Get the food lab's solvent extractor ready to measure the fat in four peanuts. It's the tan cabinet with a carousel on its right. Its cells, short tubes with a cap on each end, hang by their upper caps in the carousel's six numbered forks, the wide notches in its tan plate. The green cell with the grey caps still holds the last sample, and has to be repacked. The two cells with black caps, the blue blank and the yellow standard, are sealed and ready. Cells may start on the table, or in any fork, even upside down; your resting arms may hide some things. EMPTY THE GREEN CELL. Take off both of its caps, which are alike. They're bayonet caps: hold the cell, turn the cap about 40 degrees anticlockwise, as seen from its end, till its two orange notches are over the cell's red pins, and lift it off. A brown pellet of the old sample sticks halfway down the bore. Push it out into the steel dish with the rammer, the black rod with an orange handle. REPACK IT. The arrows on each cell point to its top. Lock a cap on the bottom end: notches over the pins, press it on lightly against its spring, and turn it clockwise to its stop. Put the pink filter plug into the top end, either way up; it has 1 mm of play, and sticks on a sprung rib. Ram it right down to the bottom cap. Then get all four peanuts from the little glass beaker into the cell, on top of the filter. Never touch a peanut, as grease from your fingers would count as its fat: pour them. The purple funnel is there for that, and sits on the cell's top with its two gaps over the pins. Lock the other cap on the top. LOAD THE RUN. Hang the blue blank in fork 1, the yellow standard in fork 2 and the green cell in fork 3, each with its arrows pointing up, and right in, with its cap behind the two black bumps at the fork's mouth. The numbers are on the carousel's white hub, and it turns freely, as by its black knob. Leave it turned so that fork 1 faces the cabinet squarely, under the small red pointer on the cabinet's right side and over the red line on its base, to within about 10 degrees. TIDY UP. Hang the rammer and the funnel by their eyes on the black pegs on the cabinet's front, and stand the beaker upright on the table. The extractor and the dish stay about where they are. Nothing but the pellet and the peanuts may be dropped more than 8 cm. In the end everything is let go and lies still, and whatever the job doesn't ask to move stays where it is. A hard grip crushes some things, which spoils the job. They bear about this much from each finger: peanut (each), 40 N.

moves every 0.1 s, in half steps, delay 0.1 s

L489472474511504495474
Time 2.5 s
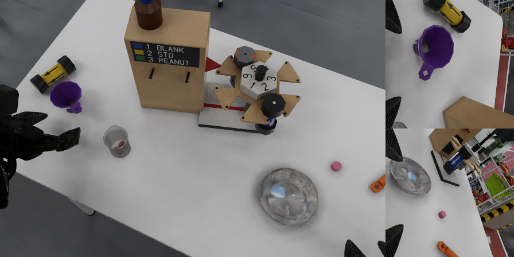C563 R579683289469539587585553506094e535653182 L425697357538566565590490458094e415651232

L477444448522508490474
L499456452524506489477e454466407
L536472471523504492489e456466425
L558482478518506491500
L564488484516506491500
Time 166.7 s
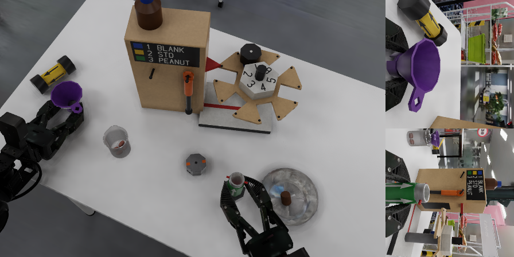C563 R518679315459503591591498541032e566644181 L424702374536528589593500463039e383637246

R450468522 L507432496
R454470521500498500490 L526450480500510500490
R454472521 L544464465500516500490
R452468522 L553468458500516500490e483482478
R468478513 L530480475500510500490e493494483
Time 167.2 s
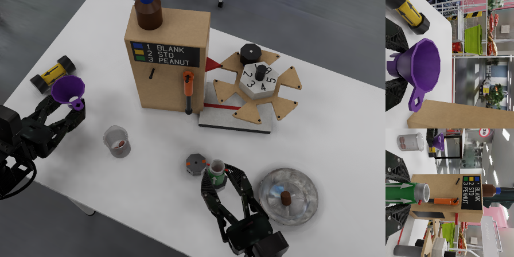C563 R506673320458504591591498542032e564646183 L432690368544528585589500454039e375630242

R489490505 L531478477502510499490
L543476467500514500490
Re491504496 L555472458500518500490
Re491504496 L532482474500510500490
L532482474500510500490
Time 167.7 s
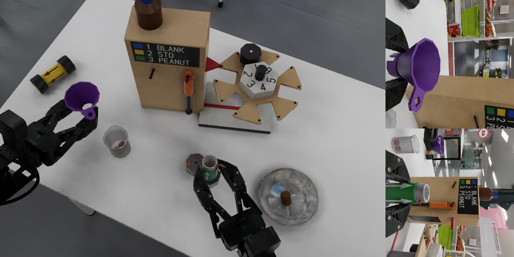C563 R505672321458504591591499542032e562646184 L441684360553528580583500445039e372627240

L545476467500514500490
L553470460500518500490
L532482474500512500490e497494490
L532482474502510499490e499498490
L542476466502512499490
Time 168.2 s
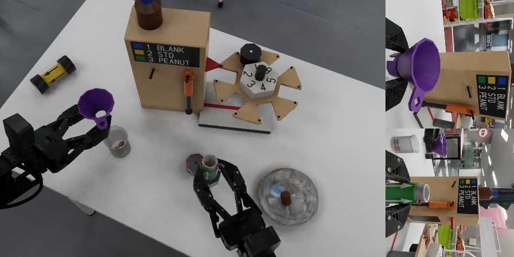C563 R505671321458503591591498542032e562647184 L451679353562528574577500436039e370623239

L555470458500518500490
L532482474500512500490
L533482476500510500490
L544476465500514500490
L555468458500518500490e495494497
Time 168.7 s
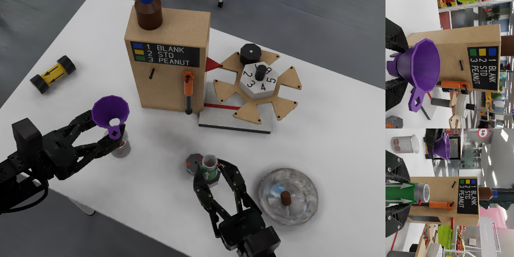C563 R505671321458503591591499542032e562647184 L463673344571527565568499427039e368621239

L532484474500510500490e500500494
L532480479502508499490
L544476465500514500490
L556470455500518500490
L534482474500512500490
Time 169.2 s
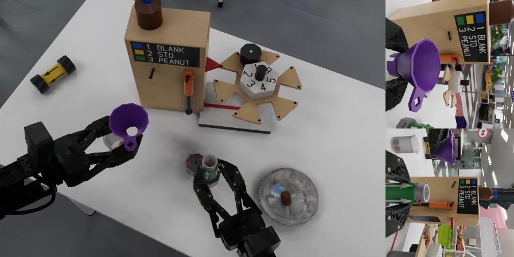C563 R505671321458503591591499542032e562647184 L474667335578528556558500419039e367619240

L534484474500512500490
L546478464500514500490e502502506
L559468457502518499490e502504508
L534478474501510498490
L534480474499510498490
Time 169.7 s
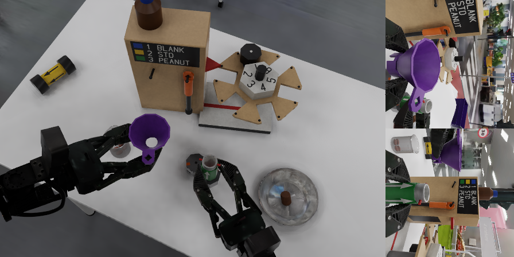C563 R505671321458503591591499542032e562647184 L484663328584528547549500413039e367619243

L546476464500514500490
L557468457502518499490
L535480476500512500490
L538484481500512500490
L551484475502516499490
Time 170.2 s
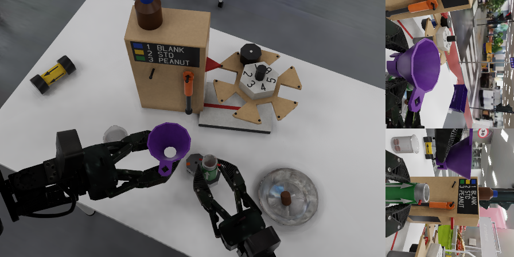C563 R505671321458503591591499542032e562647184 L494658320588529537539499408039e367619248

L557478472501516498490e520526526
L540486481499512498490e517522516
L536492496501508498490
L532502504501508498490
L528506505499508498490
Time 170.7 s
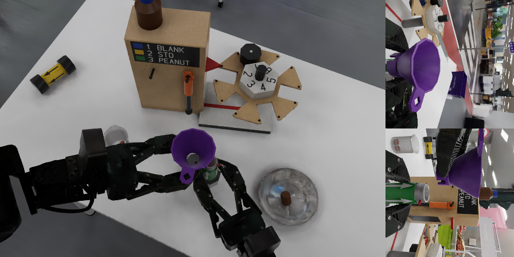C563 R505671321458503591591499542032e562647184 L505656316592527527528500404039e371624254

L524506506
L520502505500504500490
L516502504
L514502506502502499490
L515502502501504498490
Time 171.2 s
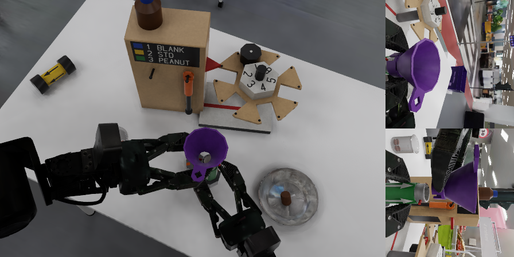C563 R505671321458503591591499542032e562647184 L509657317593527524525499403039e374627258

L515502502
L512502505
L507500502
hold
hold
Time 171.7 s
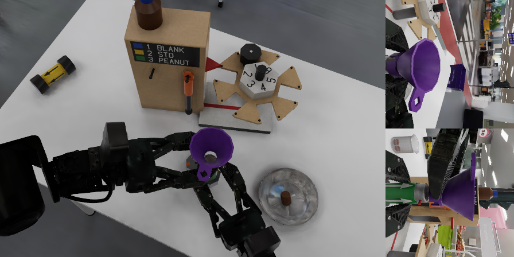C563 R505671321458503591591499542032e562647184 L511658318594527523524500403039e377629259

hold
L502502501498504501490
L502506501496506499490
L499512504
L499514502
L500510500
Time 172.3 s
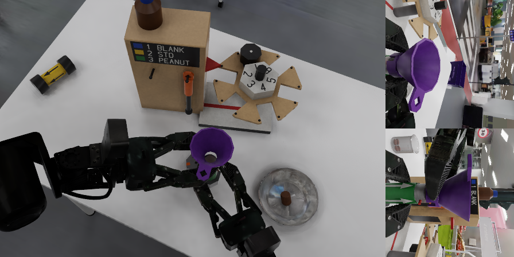C563 R505671321458503591591499542032e562647184 L511660318594527520521498402039e377630260

L499506498
hold
L499504498
L499508498
L500510500
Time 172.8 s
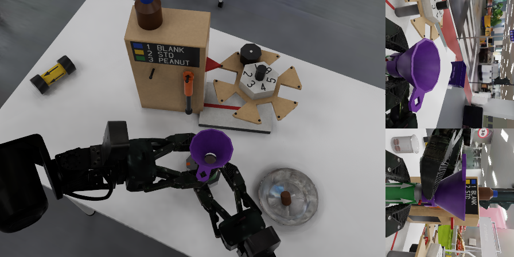C563 R505671321458503591591499542032e562647184 L511661318594526520521498402039e378630259

L500514500
L502514499
L502510499
hold
hold
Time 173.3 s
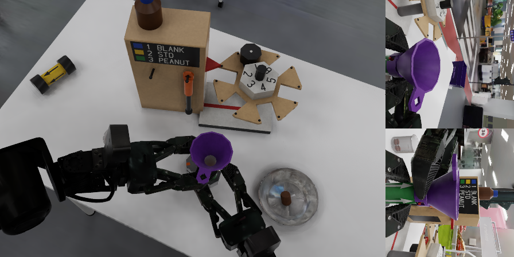C563 R505671321458503591591498542032e562647184 L511663318594526520521498402039e378631259

hold
hold
L500500500500500500519
L500500500500500500519
L500500500500500500516
L500500500500500500507
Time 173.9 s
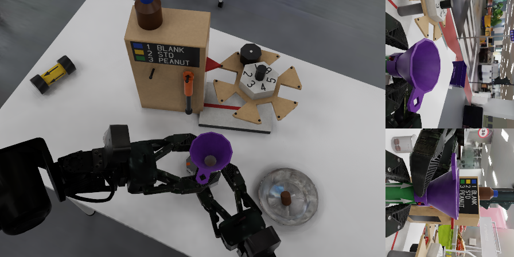C563 R505671321458503591591499542032e562647184 L511663318594527520521498402055e378631258

hold
hold
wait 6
L472492495
L443484489
L435484489
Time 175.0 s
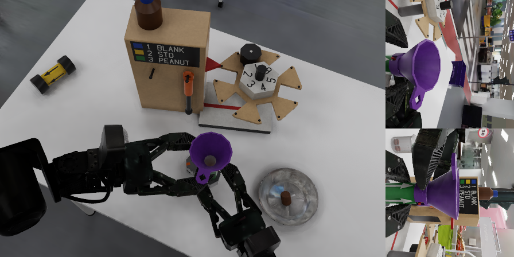C563 R505671321458503591591499542032e562647184 L506661317595526520521497402057e375627256

L432498488501496502511
L428510489501490502511
L426518487501488502508
L455510494501492502500e486482456
L457522495500488500500e496494447
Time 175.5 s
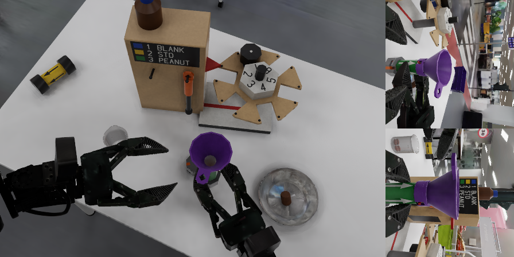C563 R505671321458503591591499542032e562647184 L490663314593527526527498404067e366617246

L447528496502482499500
L434546493499478502500
L457528495500486500500
L457530502500484500500
L446536507502480499500
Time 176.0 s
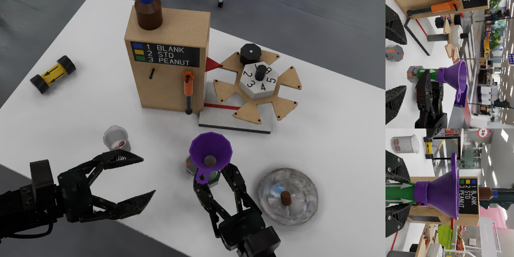C563 R505671321458503591591499542032e562647184 L479669313588525539541500409067e366616233

L435548505500476500500
L457532503500484500500e514506459
L464532514500484500500e518516468
L457536531501480498500
L449544535499476498500
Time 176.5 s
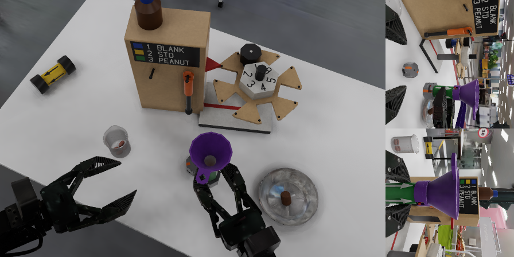C563 R505671321458503591591499542032e562647184 L467679317581524554556500417067e370619224

L467530524500484500500
L473526530502486499500
L469530544504482499500
L467536546502482499500
L476526534501486498500
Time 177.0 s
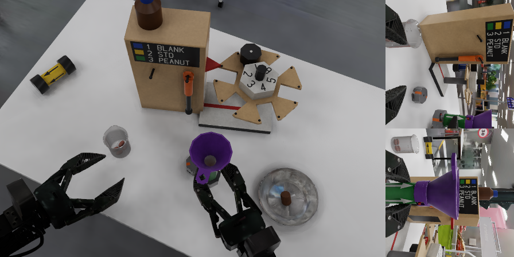C563 R505671321458503591591499542032e562647184 L458687326571523566568501426067e375625222

L479518531501488498500e526526495
L482518526500488500500
L482514526500490500500
L485512521502492499500
L488510518502494499500
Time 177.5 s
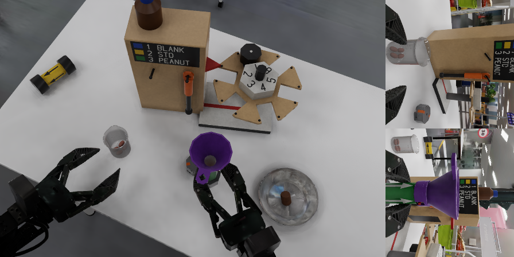C563 R505671321458503591591499542032e562647184 L454691332566522572574500433067e380630221

L491508513
L493506512500496500500
L492506510500496500500
L492506510502494499500
L492506510
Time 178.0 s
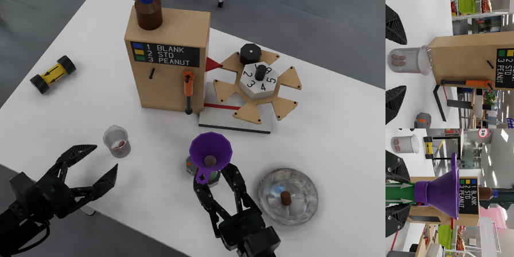C563 R505671321458503591591499542032e562647184 L452693334563521575576501435067e381632222

L495504505
L499500502
hold
hold
L509512516
L518522528498498499500
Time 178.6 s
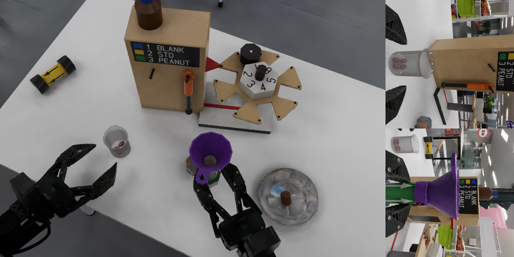C563 R505671321458503591591499542032e562647184 L452694335562521575577501436067e383633223

L520522528
L513514517
L512510515
L512508515
L512504513
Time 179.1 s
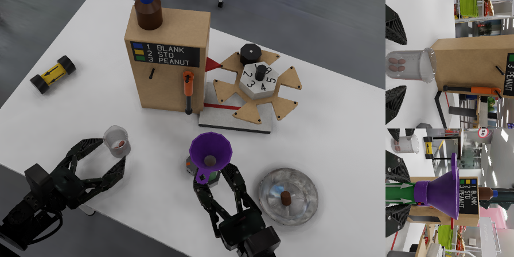C563 R505671321458503591591499542032e562647184 L456698341562522575577500437067e386638227

L509504510
L509504510
L507504511
L507504511
L507504509
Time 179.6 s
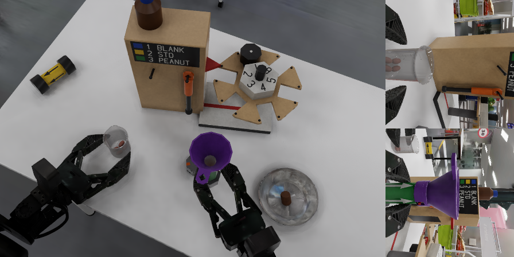C563 R505671321458503591591499542032e562647184 L458699344562522575577500436067e388639229

L504504505501500502471
L501502502501500502471
L498502501500500500477
L498502501500500500489
L498502501500500500489
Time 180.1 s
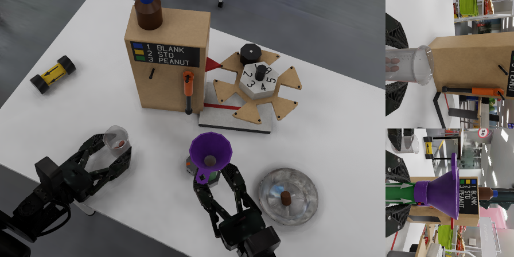C563 R505671321458503591591499542032e562647184 L459699345562522575577500436049e388640230

L500502500498500501489
hold
hold
hold
hold
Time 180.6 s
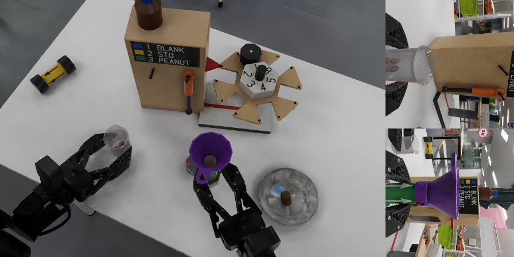C563 R505671321458503591591499542032e562647184 L459699345562522575577500436049e387639230

L502462499
L506424498502502501490
L532402502514510506490
L556410499518516512490
L570412497520520511490
L574414496522522513490e491496521
